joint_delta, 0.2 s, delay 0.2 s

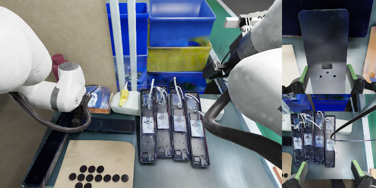R joints 5 -63 8 -159 2 126 12, 351 -239 413, 50 -1 -86, 0 -100 1, 86. L joints -20 16 16 -142 3 157 -93, 472 293 38, 0 9 -100, 100 -5 -1, 72. Camera -51 4 757, 71 0 -71, 0 -100 0

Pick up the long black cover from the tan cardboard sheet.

L469509490508495498469484
